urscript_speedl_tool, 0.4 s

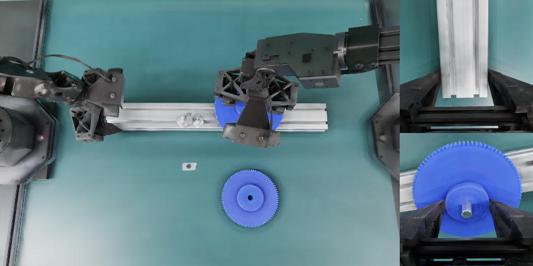R 84 617 208, -1 100 1, -98 -1 18, 60. L -215 657 198, 39 92 -2, -2 -1 -100, 60. Camera 682, -4 97 23, 100 4 0

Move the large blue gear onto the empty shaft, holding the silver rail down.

speedl(in_tool([0.000, 0.009, -0.055, -0.05, 0.00, 0.00]), a=5) # right
rq_move(192) # right
speedl(in_tool([0.000, 0.000, 0.000, 0.00, 0.00, 0.00]), a=5) # left
rq_move(187) # left
